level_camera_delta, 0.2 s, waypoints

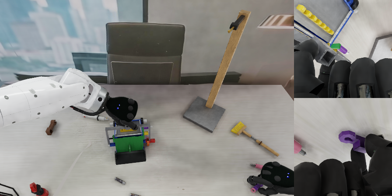R 389 684 207, -43 87 -25, 51 0 -86, 10, tips -10 -138 188, -4 -153 186, -19 -117 104, -8 -115 99, 5 -116 88. L -71 563 391, 0 100 -1, 99 0 12, 16, tips -13 142 197, -10 162 189, -13 122 113, 1 121 103, 13 122 90. Camera 695, 0 73 69, 100 0 0

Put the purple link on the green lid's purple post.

R500500500500500500490r500500500 L502500499500501500484t500500500i500501500
